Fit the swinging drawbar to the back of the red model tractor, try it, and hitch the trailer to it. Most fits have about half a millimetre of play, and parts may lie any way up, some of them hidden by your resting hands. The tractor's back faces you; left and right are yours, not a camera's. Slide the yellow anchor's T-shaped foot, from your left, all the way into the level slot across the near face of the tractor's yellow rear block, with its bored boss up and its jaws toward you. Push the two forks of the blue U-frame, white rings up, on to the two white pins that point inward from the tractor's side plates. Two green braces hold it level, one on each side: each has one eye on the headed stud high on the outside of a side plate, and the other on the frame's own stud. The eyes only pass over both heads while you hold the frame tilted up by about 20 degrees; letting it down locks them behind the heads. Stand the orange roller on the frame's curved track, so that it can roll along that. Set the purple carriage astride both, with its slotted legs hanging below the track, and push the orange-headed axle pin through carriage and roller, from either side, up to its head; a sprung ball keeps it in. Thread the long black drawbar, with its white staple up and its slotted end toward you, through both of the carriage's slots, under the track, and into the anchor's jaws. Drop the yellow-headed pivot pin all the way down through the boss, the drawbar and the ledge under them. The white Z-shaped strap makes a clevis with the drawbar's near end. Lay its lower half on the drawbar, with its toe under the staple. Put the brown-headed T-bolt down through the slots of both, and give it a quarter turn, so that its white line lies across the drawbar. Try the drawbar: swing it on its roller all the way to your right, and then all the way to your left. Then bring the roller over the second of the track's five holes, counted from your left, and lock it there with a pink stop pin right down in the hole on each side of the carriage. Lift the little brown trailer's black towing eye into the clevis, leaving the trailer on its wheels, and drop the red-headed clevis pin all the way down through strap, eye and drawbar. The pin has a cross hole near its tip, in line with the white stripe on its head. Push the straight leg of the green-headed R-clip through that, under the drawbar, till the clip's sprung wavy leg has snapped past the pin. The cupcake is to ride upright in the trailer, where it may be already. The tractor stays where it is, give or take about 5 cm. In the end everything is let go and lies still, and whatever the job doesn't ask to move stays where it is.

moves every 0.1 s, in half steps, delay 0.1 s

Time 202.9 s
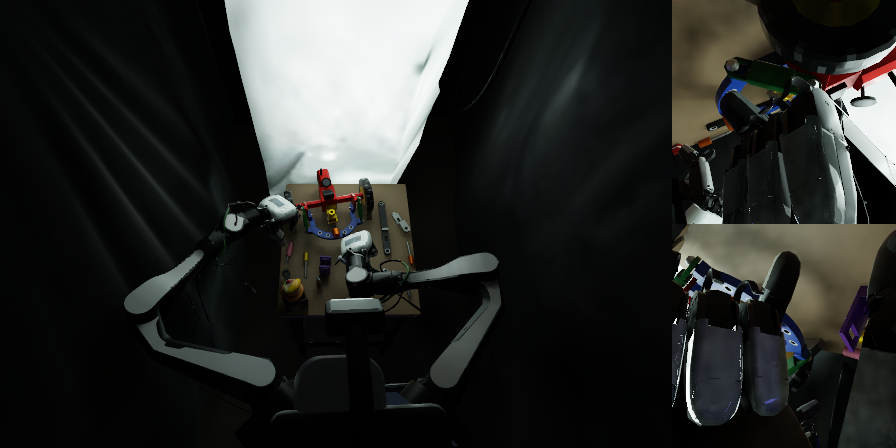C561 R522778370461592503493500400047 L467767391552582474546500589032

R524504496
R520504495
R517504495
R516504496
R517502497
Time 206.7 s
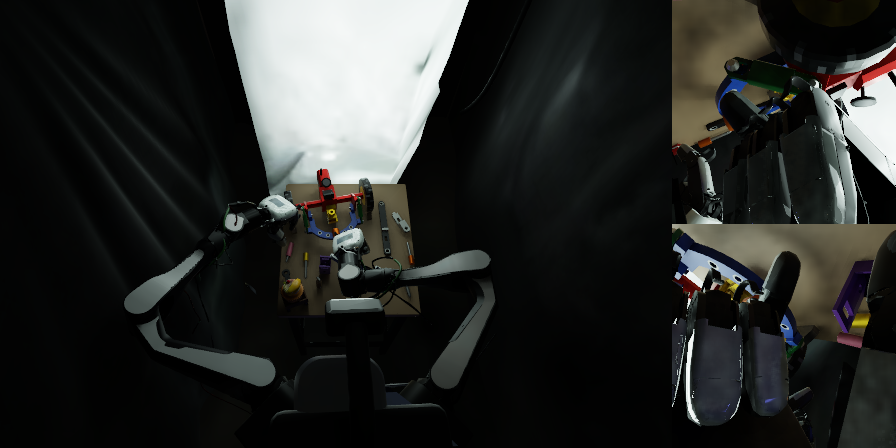C561 R518776370461592502495500400047 L467767391552582474546500589032

R533506493
R528506495
R527508493
R526506495
R521504496
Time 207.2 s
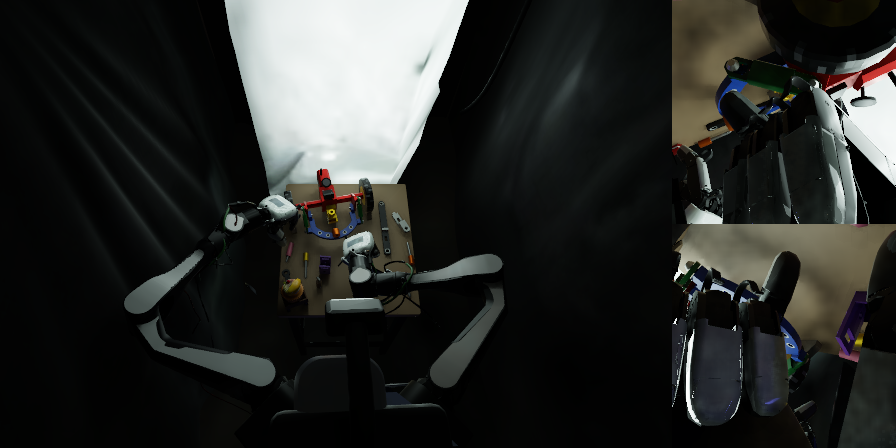C561 R524778369461592502494500400047 L467767391552582474546500589032

R520504495
R520506495
R520506497
R514504497
R510502499
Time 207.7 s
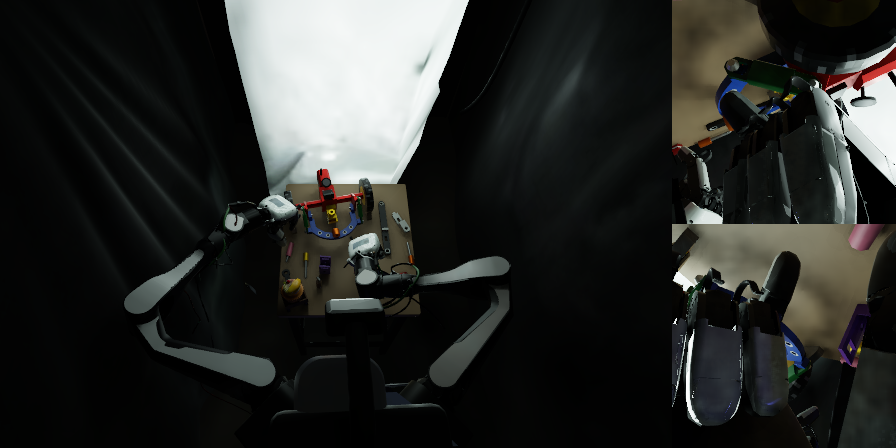C561 R527779369461592502494500400047 L467767391552582474546500589032

R504502499
hold
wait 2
R473492507
R445484515
R445484515
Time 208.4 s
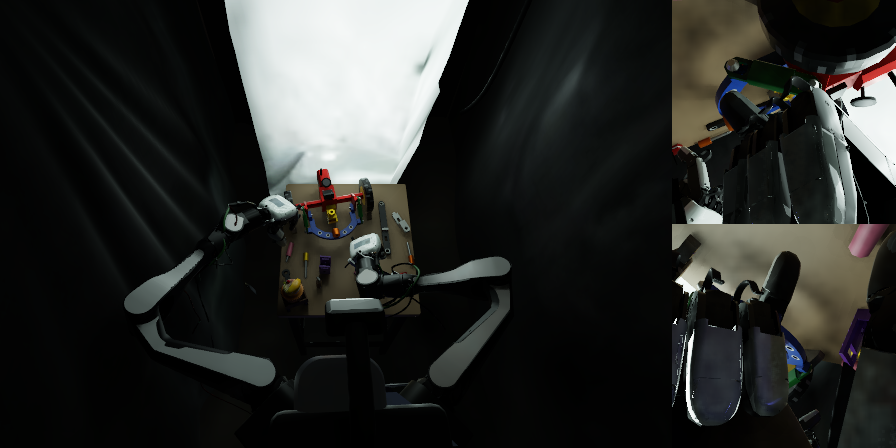C561 R525778369462593502493499400047 L467767391552582474546500589032

R439484512503496503504
R445488509
R449490511
R460490508
R467492504500498500505
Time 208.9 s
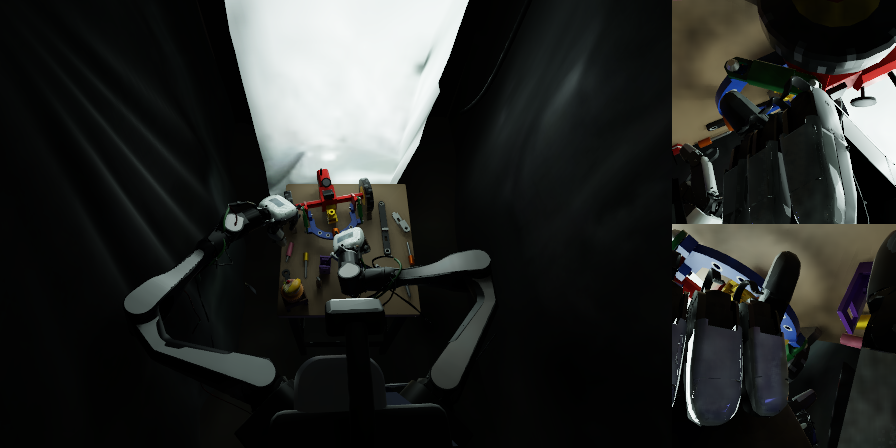C561 R514775372461592502495500400047 L467767391552582474546500589032

R472494505499498499505
R473492507
R473492507
R477494505
R482494504
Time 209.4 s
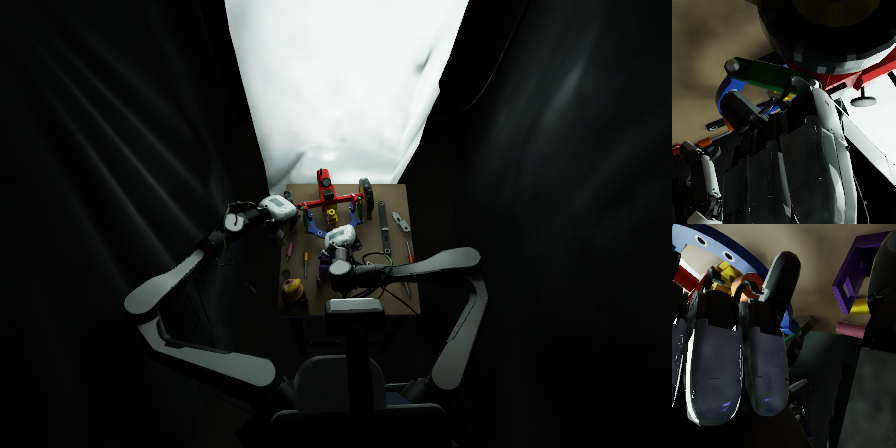C561 R509774373461592501496500400047 L467767391552582474546500589032

R482494504
R482494504
R484496504
R490496501
R494498500
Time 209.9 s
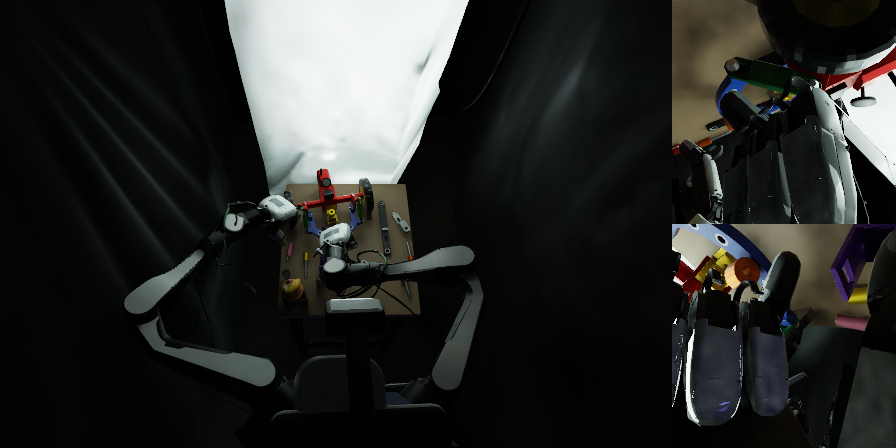C561 R506773374461592501496500400047 L467767391552582474546500589032

hold
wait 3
R528490509501498499500 L510500496503516503500
R556482518500496500500 L521498493506532506500
R552486516 L520498495503524503500
R561486522500504500496 L523498495503524503505
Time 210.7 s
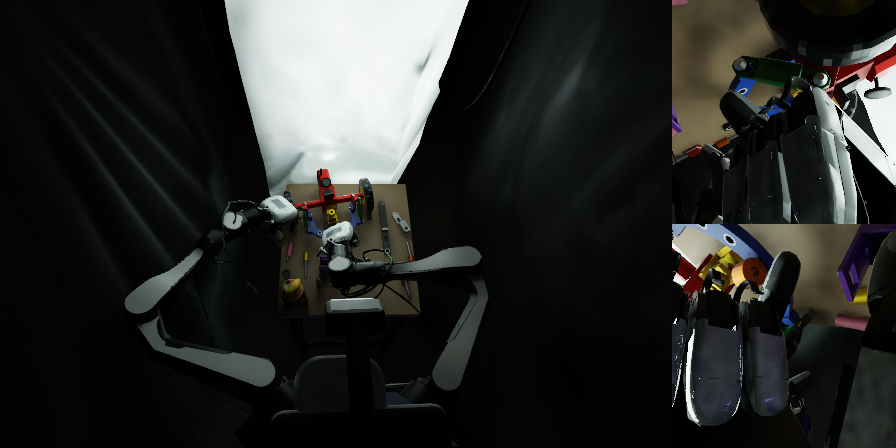C561 R512771376462592501498500400047 L468767390545584470557499582032

R568484523 L520502492503532506505
R549486516 L514500494501524504500
R559484520 L518500493503524503505
R566484522 L520500492504532504505
R549486516 L517500492503524503500
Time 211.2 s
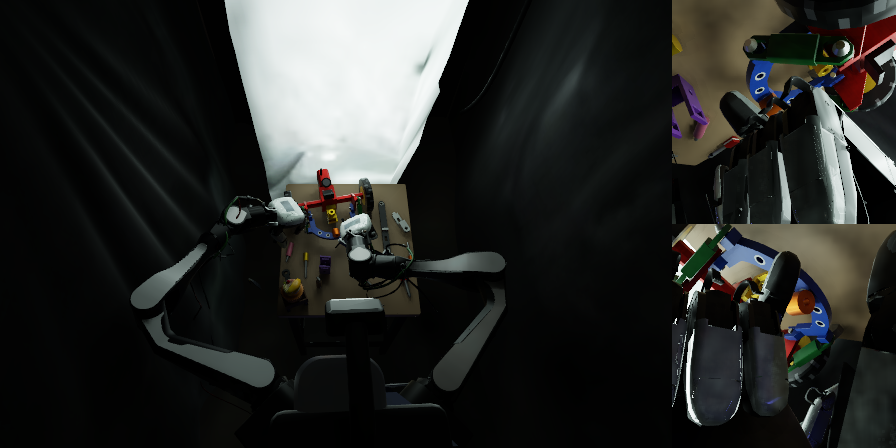C561 R523768380462592499499499400047 L471767388533587463574500567032

R532492510 L518500493503526503505
R511498503 L520500492504532504505
L524500490504538504507
L528500489504540501507
L527500488504542501508
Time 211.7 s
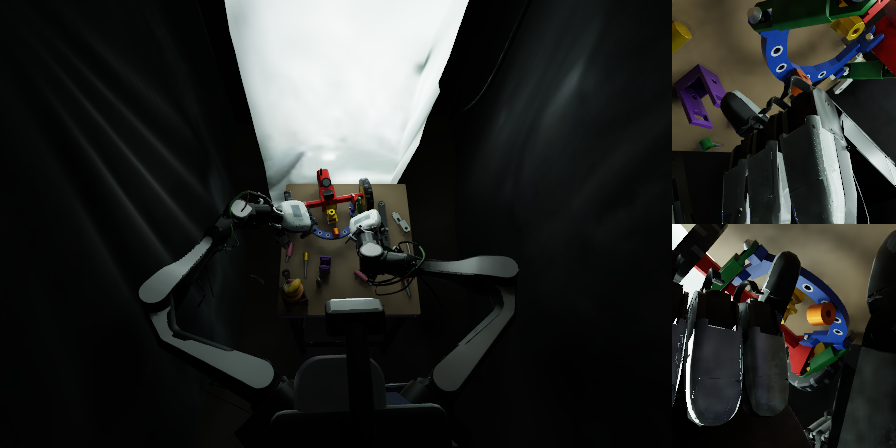C561 R527767381462593501497500400047 L474768386519589459589501545035

L527502488504540501507
L527502488504540501508
L527500488504540501507
L527500488503542500507
L527500488504542499506
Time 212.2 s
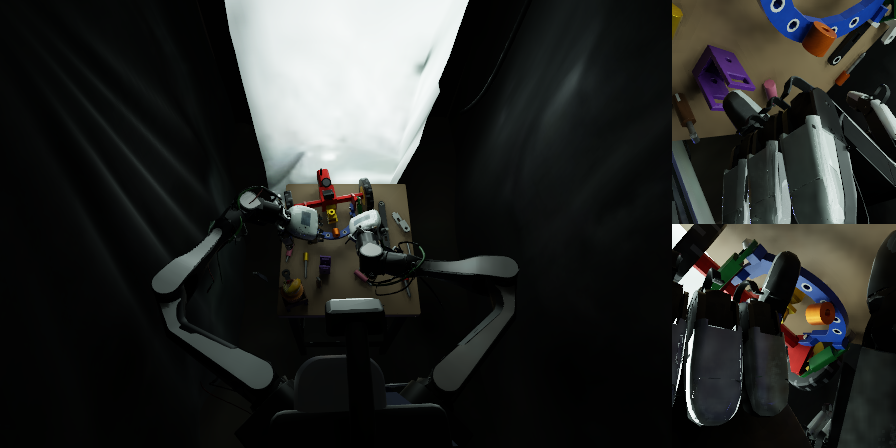C561 R527767381462593501497500400047 L479768382504591460599501512039

L526502489503538500507
L524500490501532499507
L521500493501526499506
L518500493501526499507
L517500492501528499506
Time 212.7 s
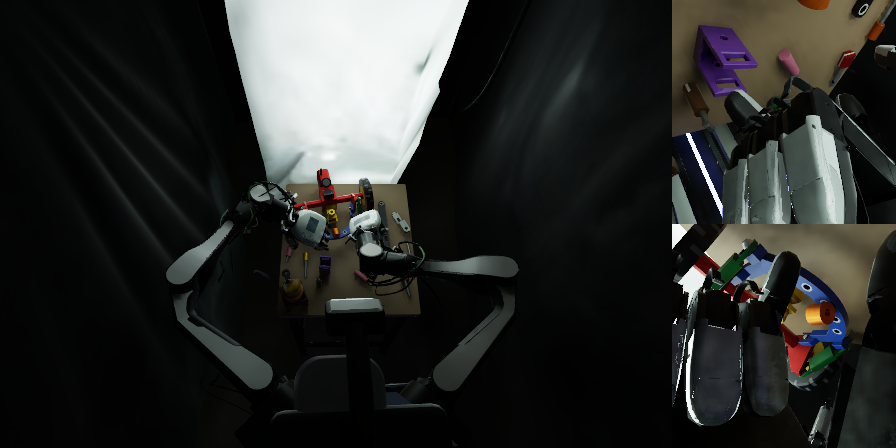C561 R527767381462593501497500400047 L483769380494592462599501486043

L518500493501526499506
L516500496501516499505
L510500499500506500500
L506498500
hold
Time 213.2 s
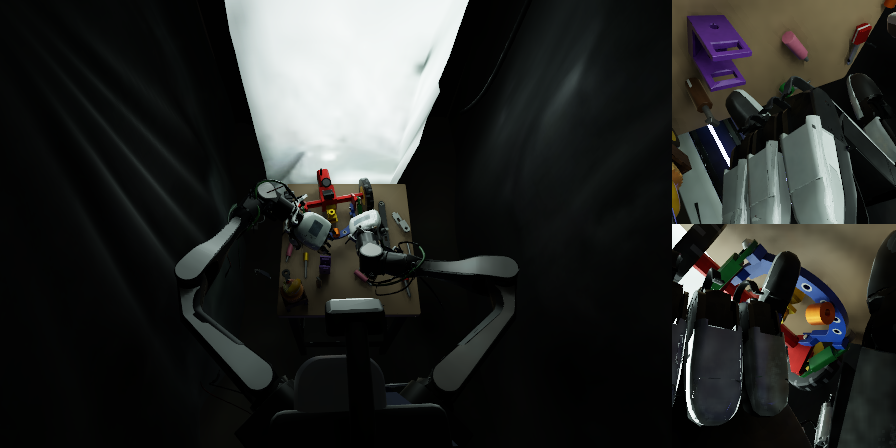C561 R527767381462593501497500400047 L485769379490593464597500475045

hold
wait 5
L489500506496486499500
L476500512493470499500
L469500519493462499500
L459502521493462501500
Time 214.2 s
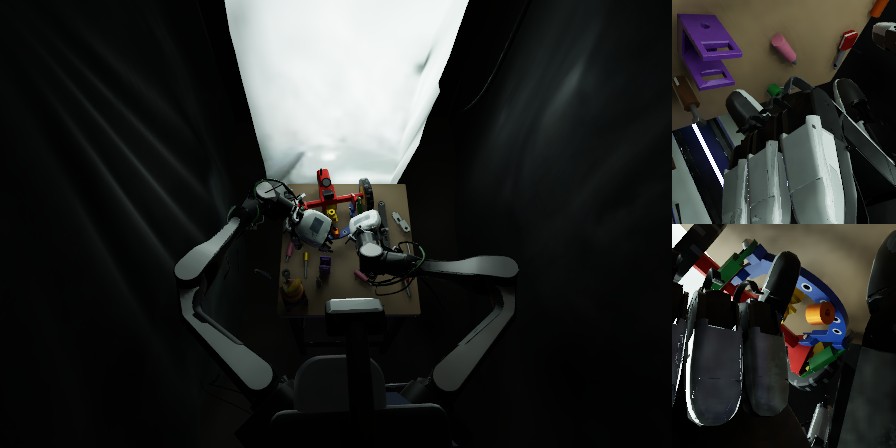C561 R527767381462593501497500400047 L483768381498591458600498491045

R475508491500504500500 L462500521493464501500
R446518482501506499500 L466498519493464501500
R449516483 L477500511497478500500
R441518477499498499504 L477500511496478499500
R435518477500502500500 L476500512493472499500
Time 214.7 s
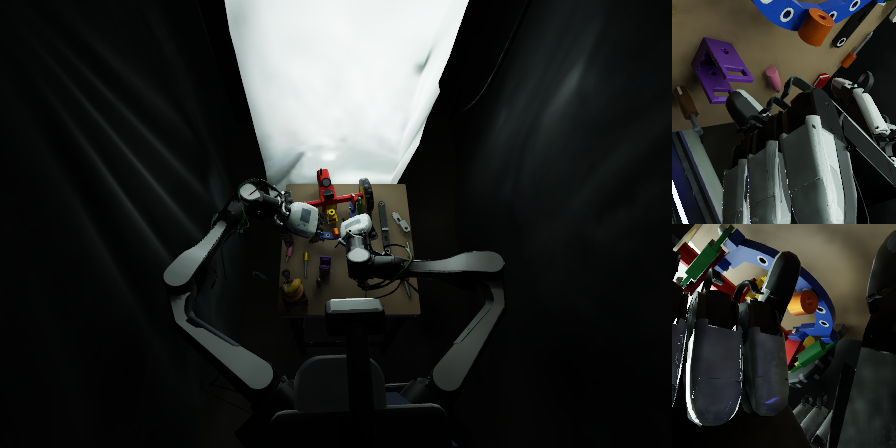C561 R519770378462592502494500400047 L478768384507589454599498512045

R451514484 L479502513494478500500
R445514481500498500505 L477502511497480500496
R449514483500502500505 L479500510496480499500
R455512483 L480500511496480499500
R462510484 L482500510496484501500
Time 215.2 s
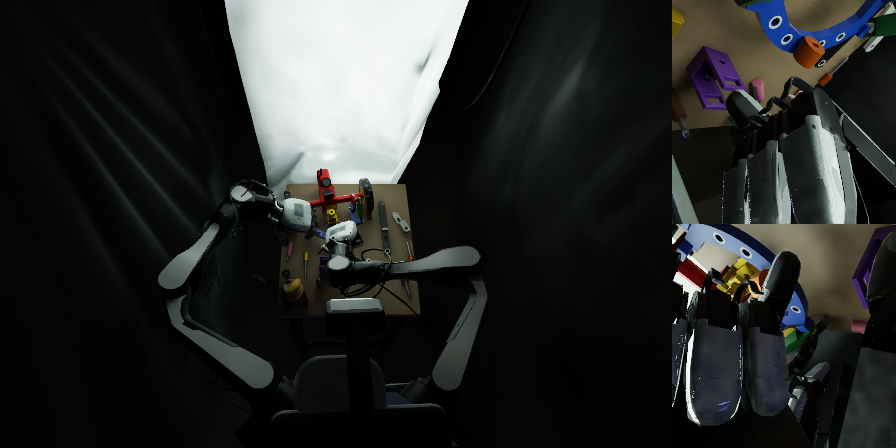C561 R508772375462592504491500400047 L474767387517586452596498529045

R477506491 L480500511494480500500
R492504497 L479500513496478499500
L476500512496478499500
L482502507497486500500
L486500506497486500500
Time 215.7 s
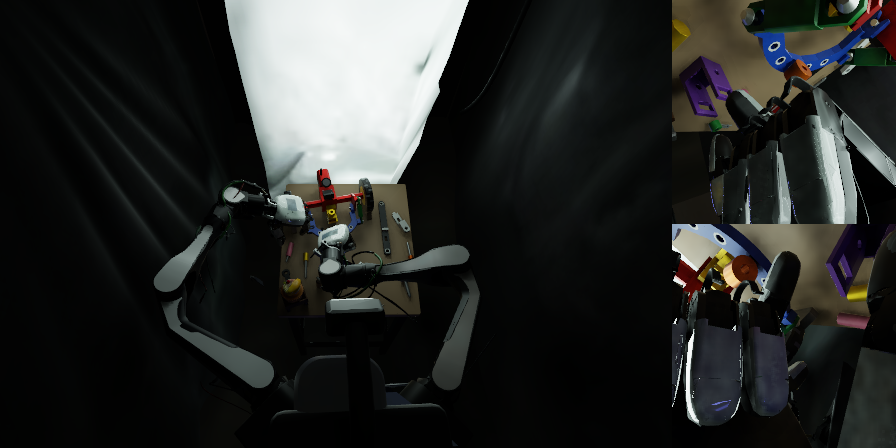C561 R505773373462592503492500400047 L471767389525584452590498543045

L487500507496484499500
L483500508496482499500
L480502508494482500500
L484502507497488500500
L491502503
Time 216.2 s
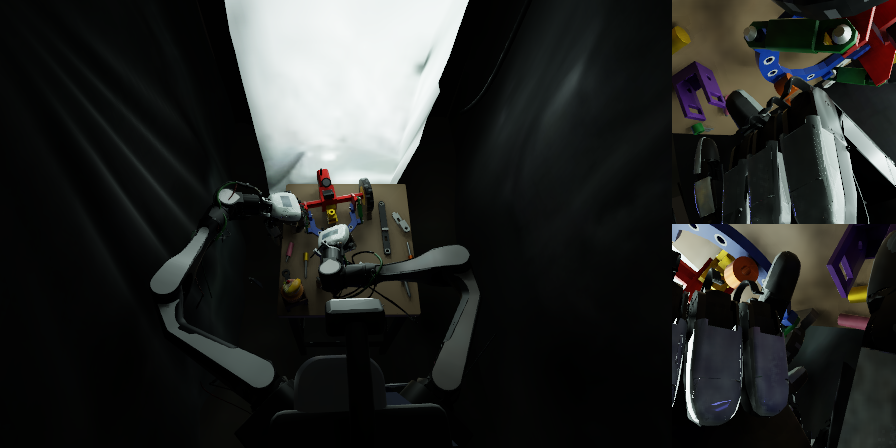C561 R505773373462592503492500400047 L468767391531582452585499553045

L496500501
L496502501
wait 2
R477518503
R458532505
R449536502499496501500
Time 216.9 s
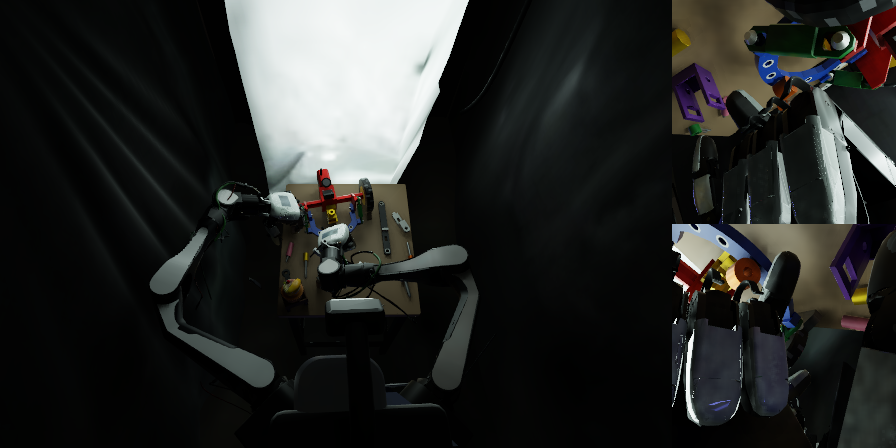C561 R503776375462592505490501401047 L468767391532582452584499554045

R460524497
R473522498
R480524500
R484526498
R484524498
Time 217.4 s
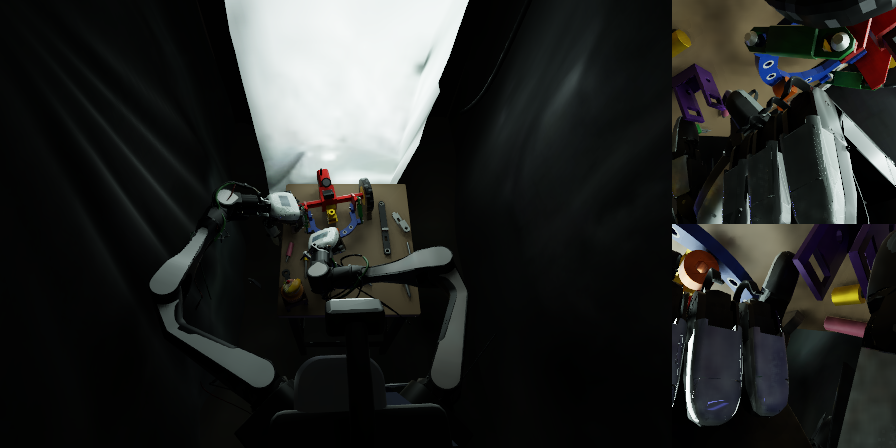C561 R497782375462592504492501400047 L468767391532582452584499554045

R487518498
R490516498
R496516499
R496516499
R497516497
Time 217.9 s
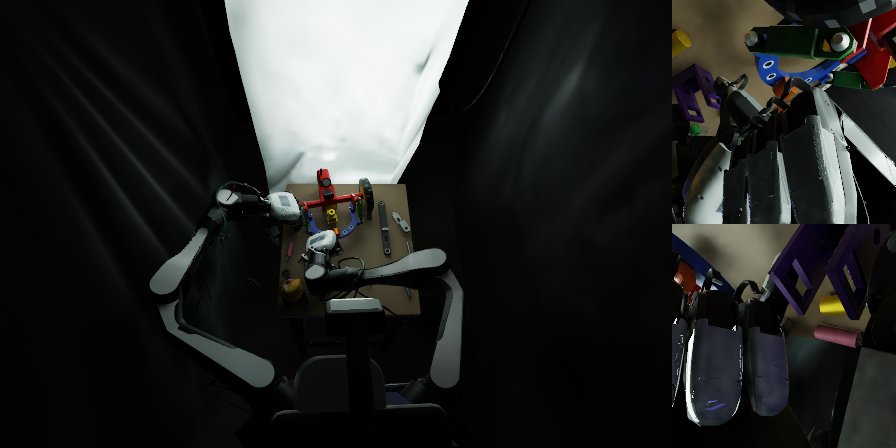C561 R496786375462592504492501400047 L468767391532582452584499554045

R497510497
R497506497
hold
R497500500500500500460
R497500500500500500460
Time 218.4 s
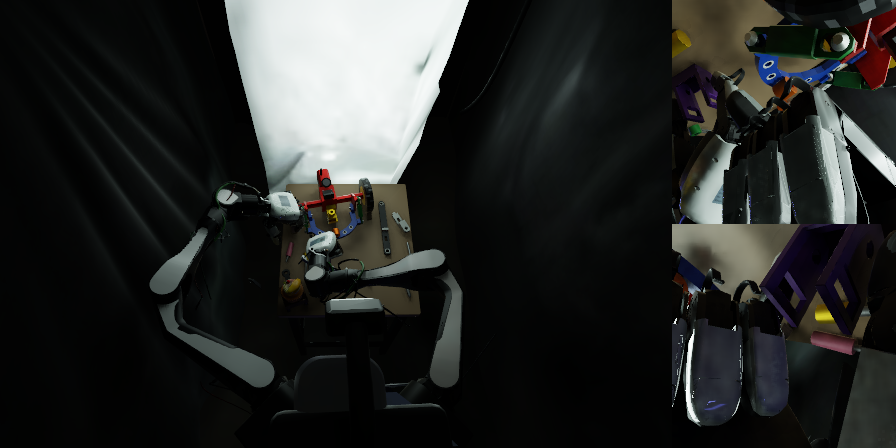C561 R496787375462592504492500400040 L468767391532582452584499554045

R496500499500498500462
R499500499500498500467
R499500499500500500467
R500500500500500500467
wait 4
R503470500
R507440501499504501490
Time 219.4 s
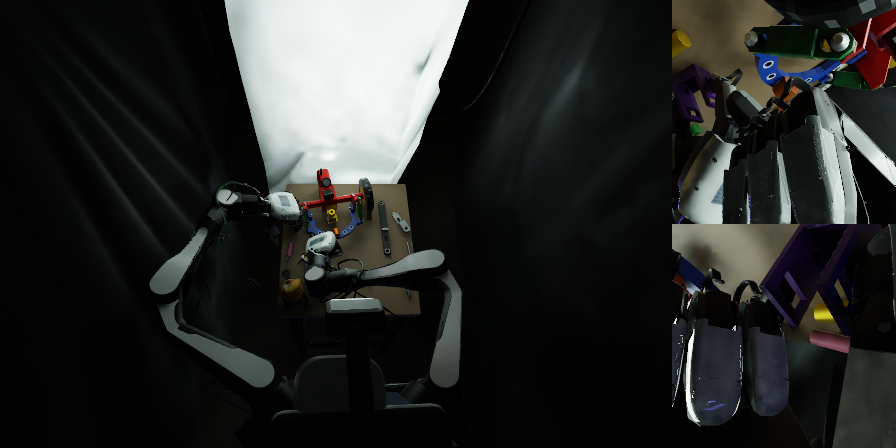C561 R496787374462593502492499400036 L468767391532582452584499554045

R503448503
R507460510496506513490
R511474503487510521490
R520476503483516525490
R525474512484518527490
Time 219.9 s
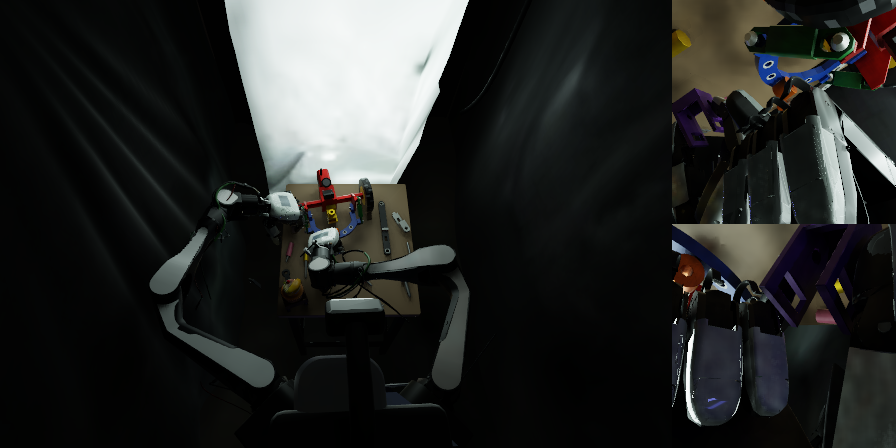C561 R497778373449586496486488402036 L468767391532582452584499554045

R528478512483520528490
R530480510483522528490
R528480512483524528490
R528480512483524528490
R528480509484524527490 L521492496507492493500
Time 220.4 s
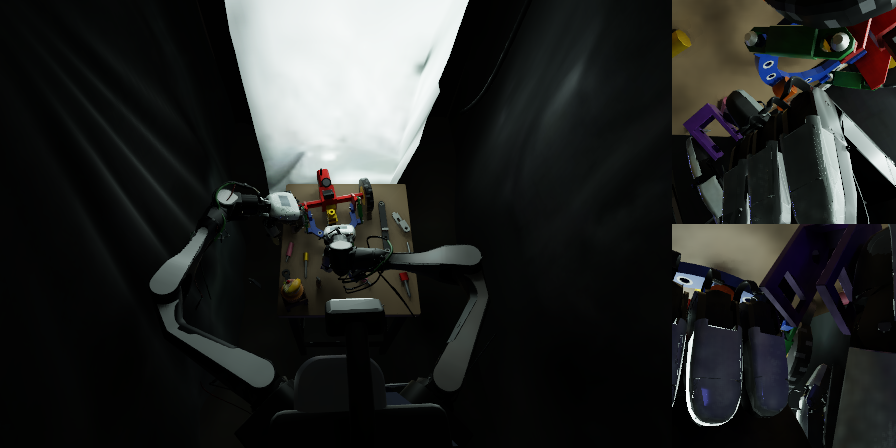C561 R501775373431572494475469408036 L468767391532582452584499554045

R530480510484524527490 L541484491513484485500
R528480509484524527490 L554482481512480480500
R528480509484526527490 L550484476509476483500
R528480509483526525490 L548486478506472486500
R527480507483526525490 L550484476502470487500
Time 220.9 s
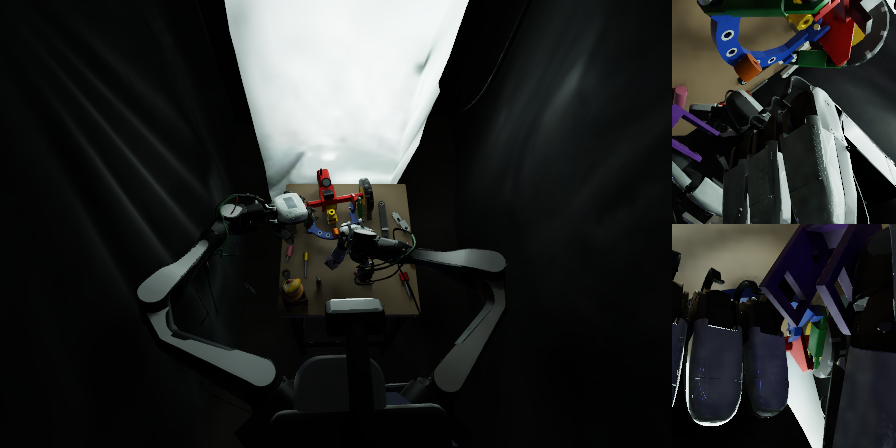C561 R505771373416555499467448421036 L480763390551580469571481567045

R527484507484526527490 L553482476497470489500
R530486507484526524490 L557480478494470489500
R531486506484528524490 L561480479490472490500
R530486505484528524490 L567480477486474491500
R528486503484528524490 L567480477482478496500
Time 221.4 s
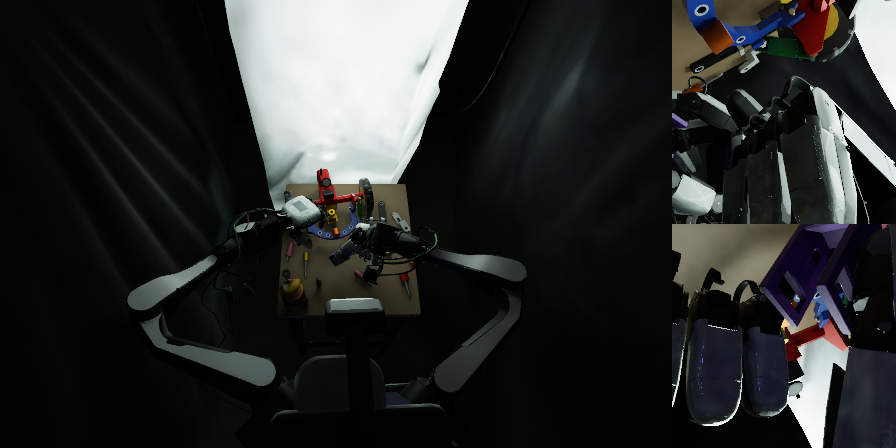C561 R509768373408536512465431437036 L491758387564575481549480585045

R528486503483528525490 L568480475475482497500
R530486505483526525490 L567478482473490501500
R530486505483528522490 L565476487470496504500
R528486506483530522490 L548482489476498498500
R527486505484528524490 L528488497492502500500
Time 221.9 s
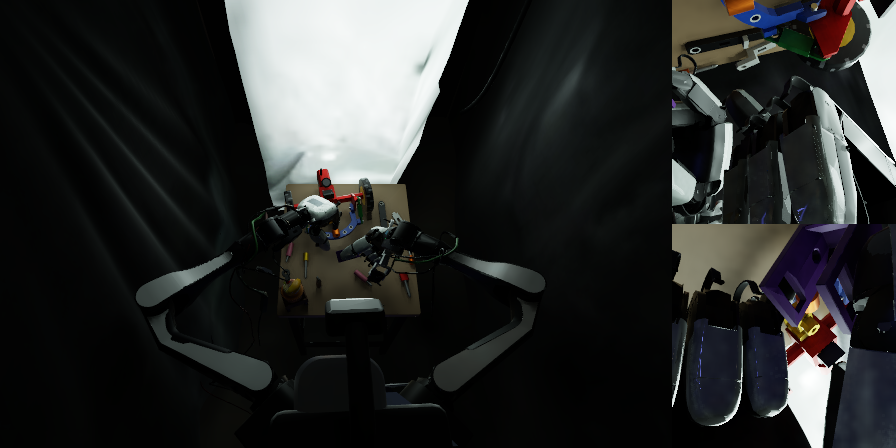C561 R514764373406520529469415457036 L503754384565570472540499592045

R527486502484528524490 L513496499
R528486503484528521490
R528486503484528521490
R527484502483528522490
R527486502483528522490
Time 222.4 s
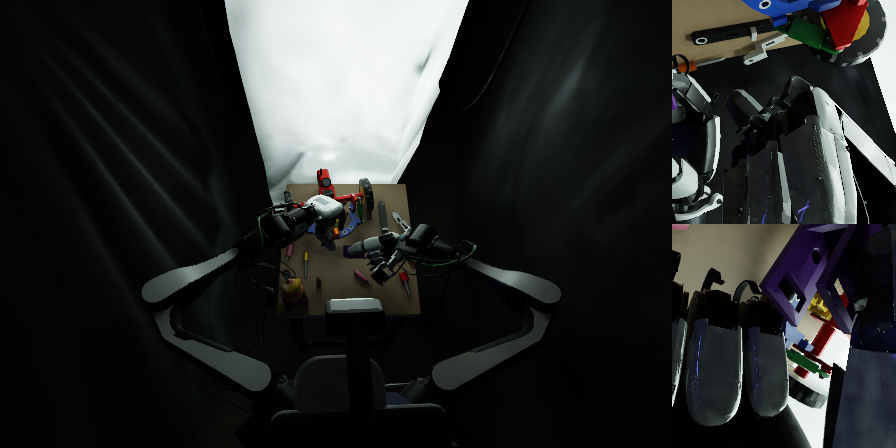C561 R518761373413508548479405477036 L504754383565570471541500591045

R527486502484530521490
R525488503484528518490
R523488500487522515490
R517490500490518513490
R517490500490518513490
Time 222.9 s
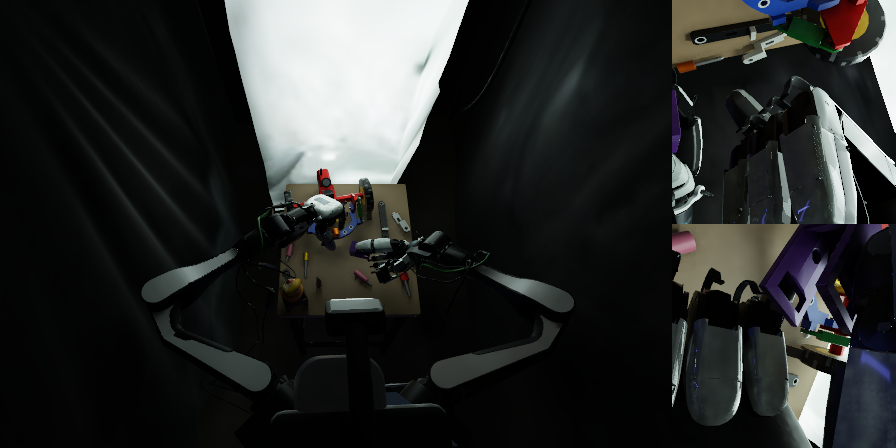C561 R523758373425502566492400494036 L504754383565570471541500591045

R517490500489520514490
R517490500489520514490
R511494500494512508490
R507496501
R503498503
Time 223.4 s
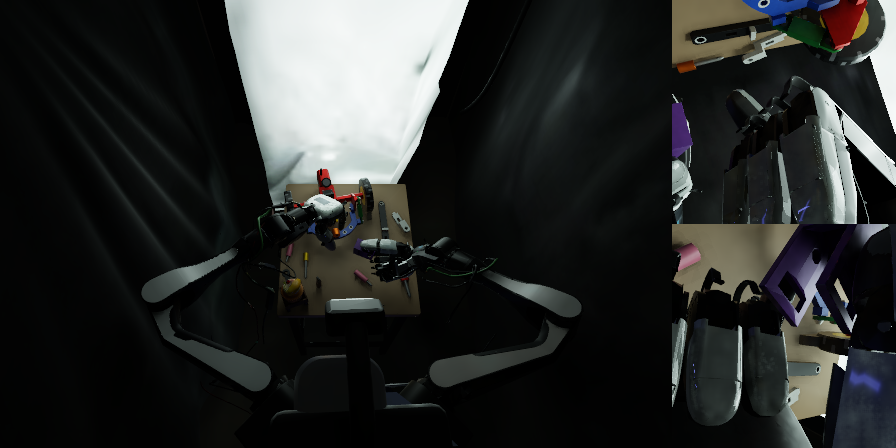C561 R525757373431501573499400501036 L504754383565570471541500591045

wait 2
L526496486
L546492475
L550492471
L550498468
L540504475500502500500
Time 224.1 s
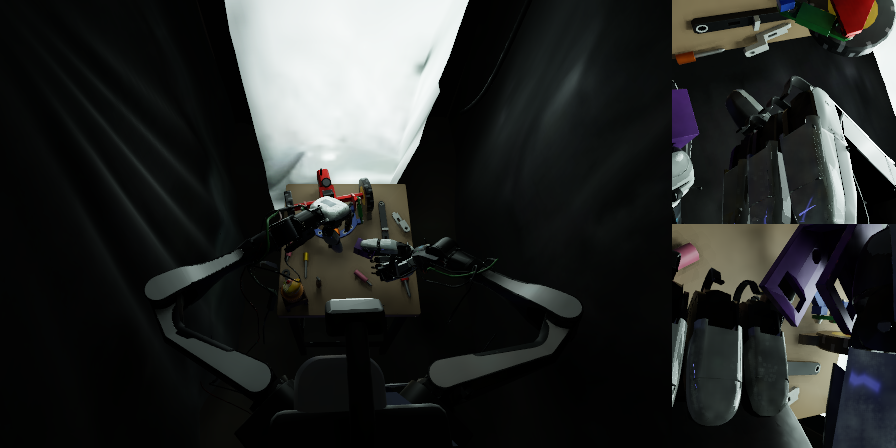C561 R525757373432501573499400501036 L511753380566570472539500592045

L531510478
L526510480
L519510485
L514510489
L513512490
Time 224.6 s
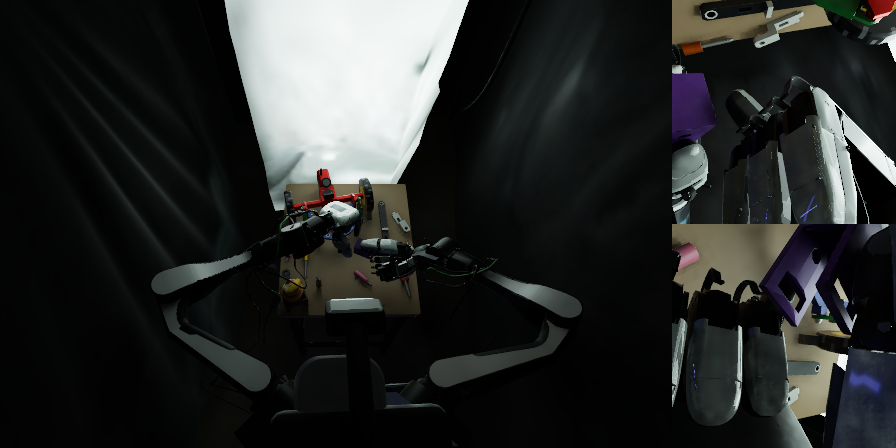C561 R525757373432501573499400501036 L516754378566570472539499592045

L513514490
L513516490
L513516490
L509512492
L506506492
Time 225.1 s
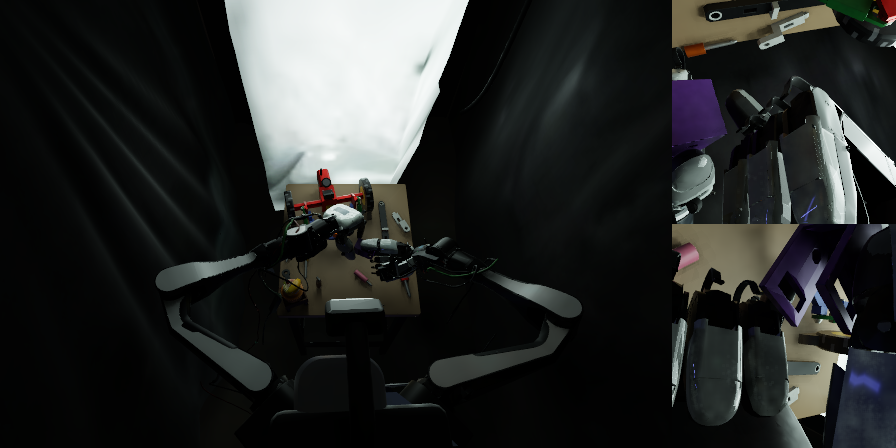C561 R525757373432501573499400501036 L518756377566570472539500592045

L503502494500502500460
L501502496500500500460
L500502497500500500471
L501502496500502500471
L501502496500502500471
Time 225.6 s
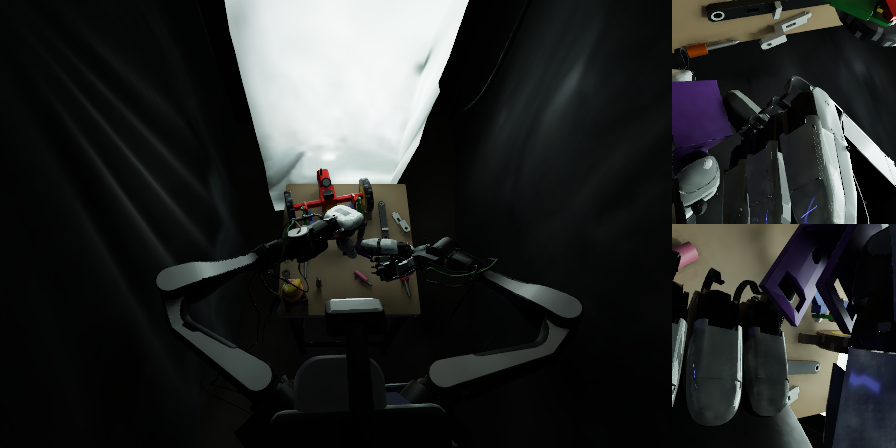C561 R525757373432501573499400501036 L519756376566570472539500592033

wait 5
R500500500500500500520
R500500500500500500520
R500500500500500500517
R500500500500500500511
R501500499500500500508
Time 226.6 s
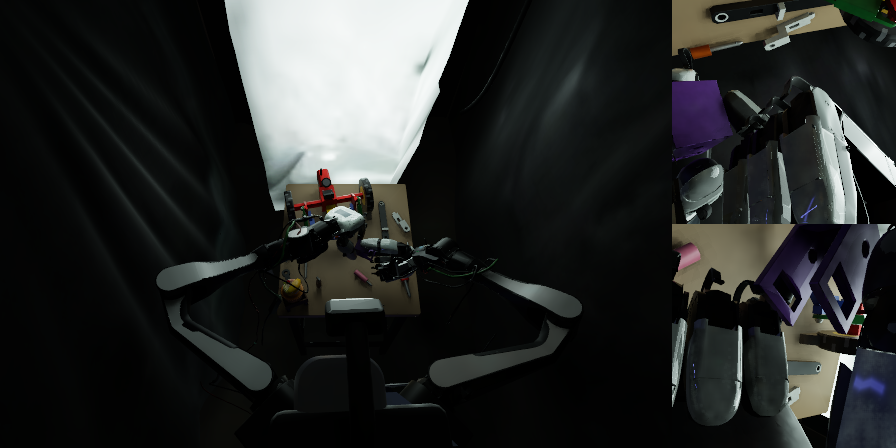C561 R525757373432501573499400501045 L519757376565570472540500592033

R500500497500500500506
R500500500500500500505
R500500500500500500505
R500500500500500500505
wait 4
R521500521
R543502541499498499500
R548494549506496492500
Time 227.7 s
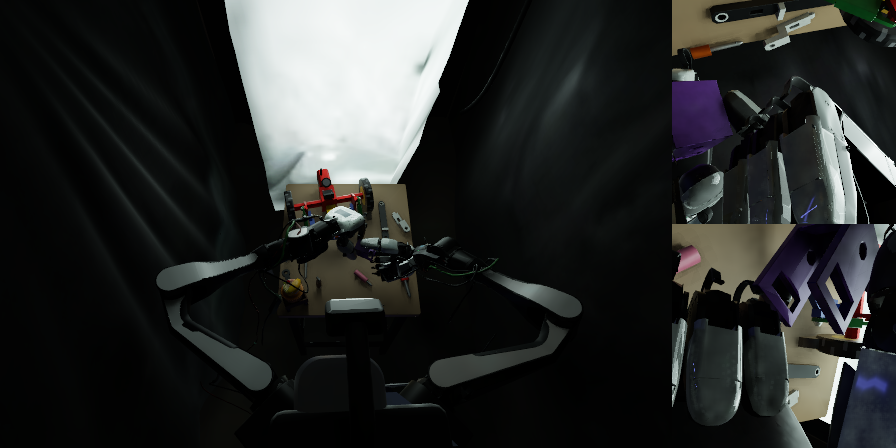C561 R527757375430501571500400501047 L519757376565570472540500592033

R538484541513492487500
R521470524520484486500
R514464511521480485500
R507464507523476483500
R500466506523476480500
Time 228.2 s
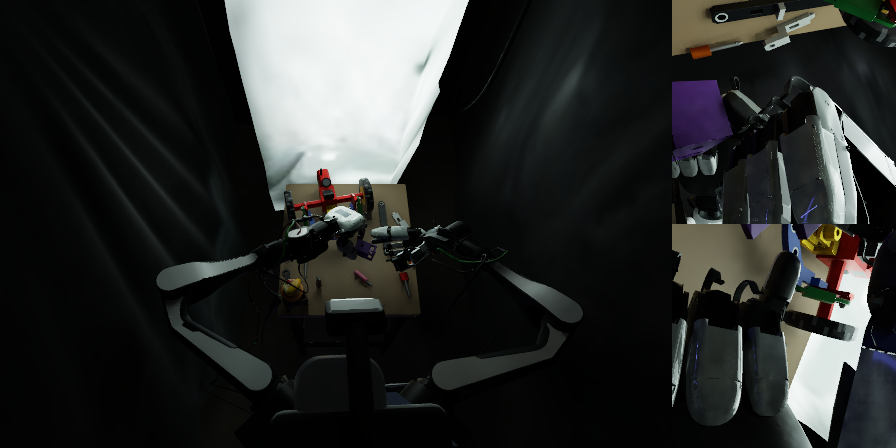C561 R534751380419501558485403482047 L519757376565570472540500592033

R501474507523478480505
R500478506523476480505
R499486504523476480507
R500488506523476480506
R499492501521476479508
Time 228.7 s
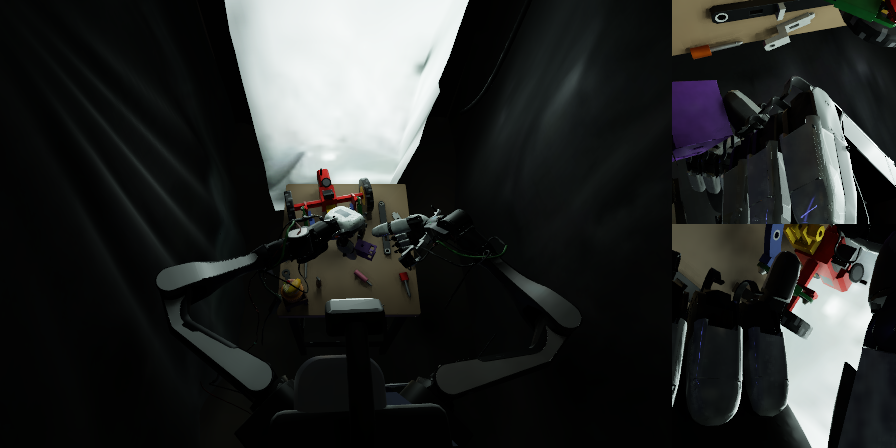C561 R535747381409507541474413459049 L519757376565570472540500592033

R496494499521474479507
R494496500521474479508
R496496501521476479507
R496496501521474479508
R497496500520474478507
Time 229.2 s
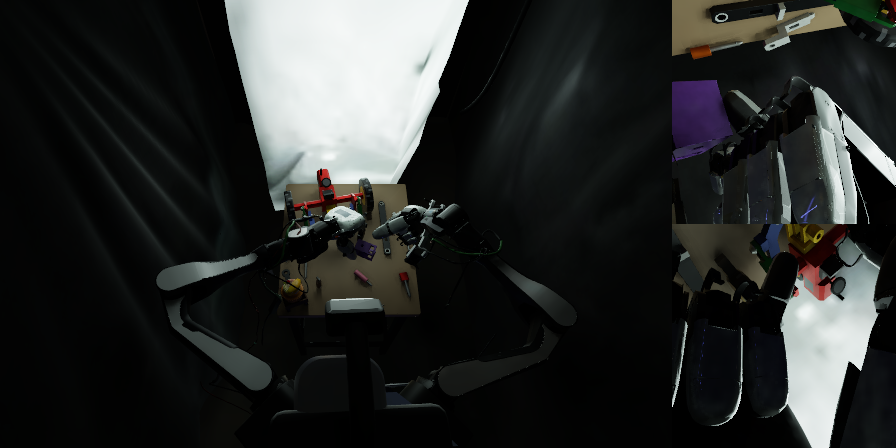C561 R536747382405519525470426440054 L519757376565570472540500592033

R497496503520476478508
R496496501521476476507
R496496501520476475508
R497496500519474476507
R496496501519474476508
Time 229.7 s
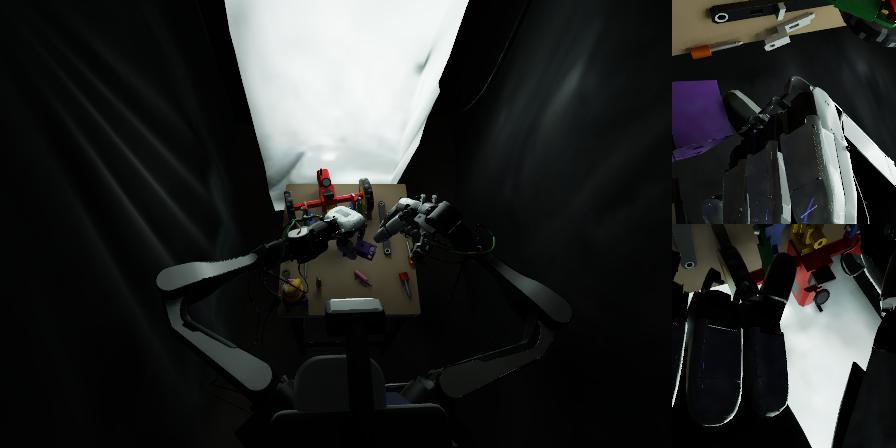C561 R538747383407536509471445422059 L519757376565570472540500592033

R496496501520476475507
R494498500519476473507
R493500499517476475506
R494506500517476475506
R494510500519476473506
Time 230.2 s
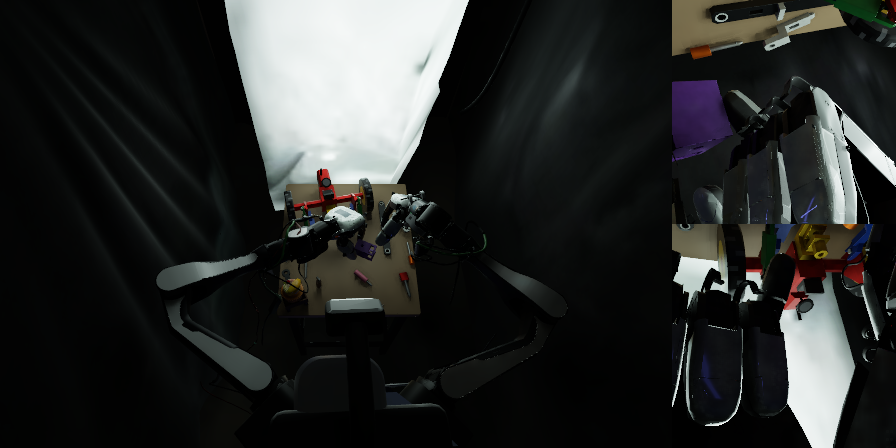C561 R539748384419558499478466409063 L519757376565570472540500592033

R494516500517476472506
R494520497517476472505
R494524497514476472505
R494528494514476472500
R494530497514476472500 L493494510513504507490
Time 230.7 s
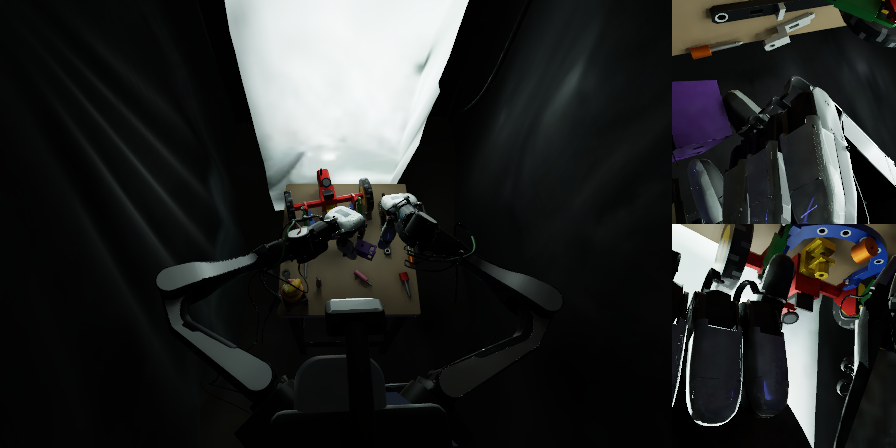C561 R539752385434575495488483402064 L519757376565570472540500592033

R496530496514474472500 L487488518525510514490
R493520496509484483500 L490484515530514516490
R492510494503494494500 L496484510528516514490
R496502496 L497488508528516514490
L494490511527516516490
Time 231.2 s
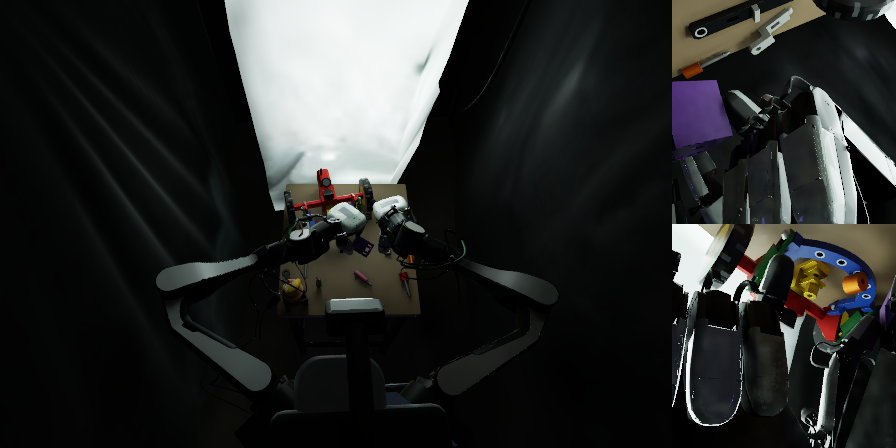C561 R539755384444583494497491400064 L517755379552584483551485585033

L491496511528516517490
L490498510525516517490
L490500510527516519490
L491502508525514517490
L490502510527516519490
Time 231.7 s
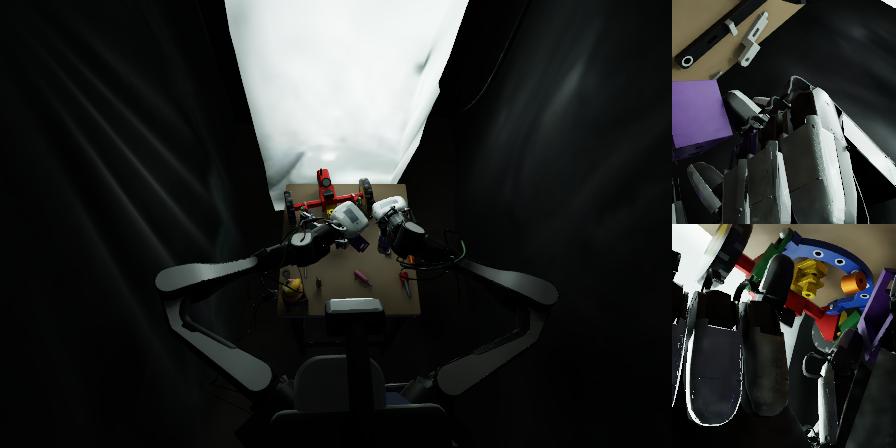C561 R538755384444583494497491400064 L514754383537593499564475573032

L490502510525516520490
L490502510525516520490
L491500511525516520490
L490502510527516521490
L490502510525514520490
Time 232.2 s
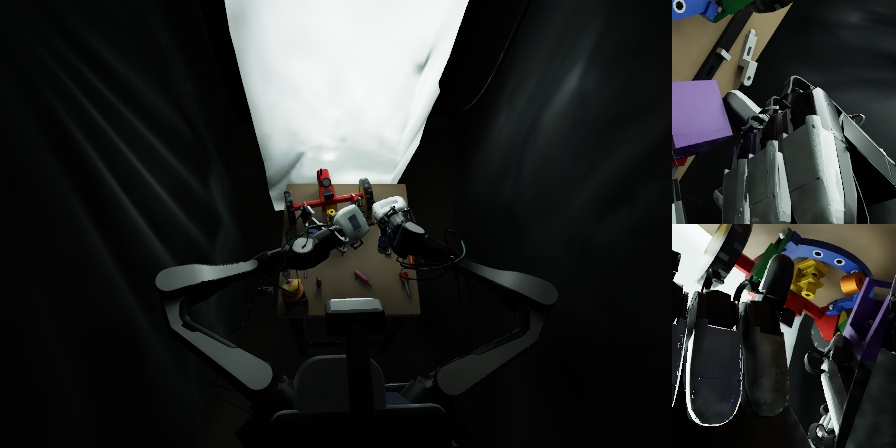C561 R538755384444583494497491400064 L511754387521596518578473557032

L490504510525514520490
L491502511524514521490
L489504511525514523490
L490504513524514521490
L491506511525516523490
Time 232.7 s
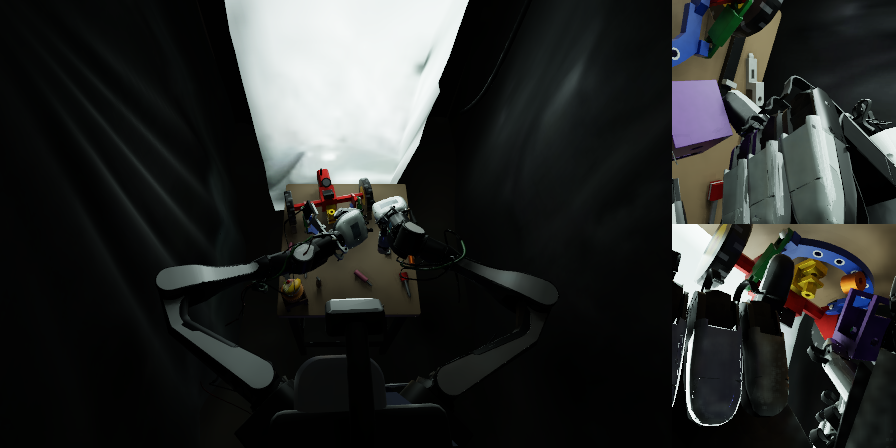C561 R538755384444583494497491400064 L509754391506592538588477541032

L491508514525514523490
L490512515524514524490
L489514514524514524490
L490516513521512521490
L490518510518510519490
